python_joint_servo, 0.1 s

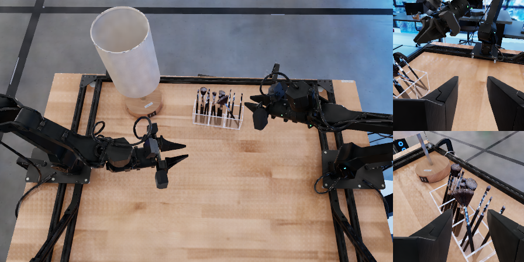R joints -27 66 33 7 4 14, 177 -138 182, 47 77 -43, 79 -59 -19, 30. L joints -14 71 31 29 -29 -5, -17 73 224, 24 -96 -17, -97 -25 0, 26. Camera -326 35 1025, 42 0 -91, 2 -100 1
right.servo_j([-0.480, 1.150, 0.577, 0.123, 0.062, 0.250])
right.gripper.move(0.030)
left.servo_j([-0.249, 1.239, 0.546, 0.512, -0.504, -0.092])
left.gripper.move(0.026)

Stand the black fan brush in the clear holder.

finish()
